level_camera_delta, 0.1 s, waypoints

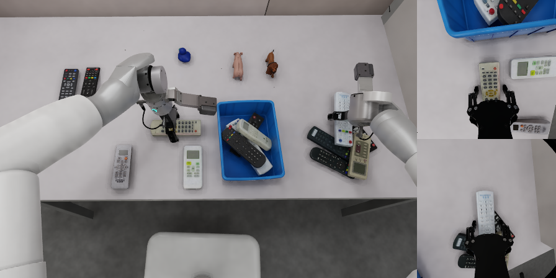R 449 806 388, 23 90 36, 97 -19 -14, 67. L -71 828 359, 17 98 0, 2 0 -100, 71. Camera 849, 3 93 36, 100 -3 0

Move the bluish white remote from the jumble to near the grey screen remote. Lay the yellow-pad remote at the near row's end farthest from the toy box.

R500503501500500500441 L501502500500501500433
